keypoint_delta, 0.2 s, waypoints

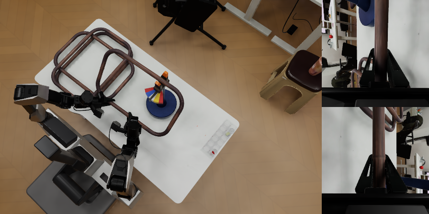R -173 1308 381, -22 46 86, 39 -77 51, 19. L -268 1310 457, 85 51 16, -38 79 -49, 19. Camera 1435, 0 95 31, 100 0 0

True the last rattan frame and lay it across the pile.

R489462509522482516507510495 L497464520510483503497512484
